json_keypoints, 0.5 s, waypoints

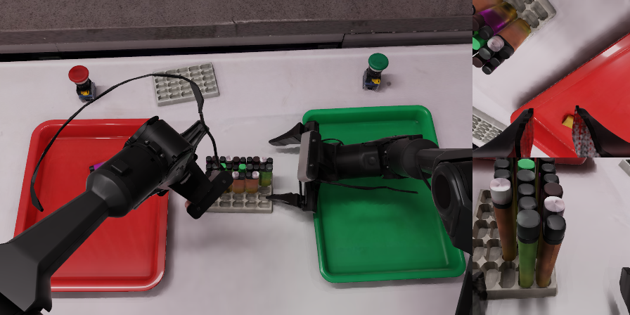R 373 -90 27, 19 83 -52, 98 -14 12, 100. L 336 84 127, 29 5 -95, -68 71 -17, 30. Camera -2 0 871, 43 -2 -90, -6 -100 0
{"right": {"points": [350.8, -190.1, 89.5, 314.5, -81.5, 19.8, 431.9, -98.7, 34.4]}, "left": {"points": [300.9, 78.4, 241.8, 319.3, 102.1, 122.9, 353.3, 66.2, 131.6]}}

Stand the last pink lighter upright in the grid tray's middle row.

{"right": {"points": [350.1, -192.6, 86.7, 313.4, -85.4, 15.0, 431.1, -102.5, 29.2]}, "left": {"points": [307.5, 91.3, 238.8, 314.4, 85.8, 116.6, 360.3, 97.8, 128.5]}}
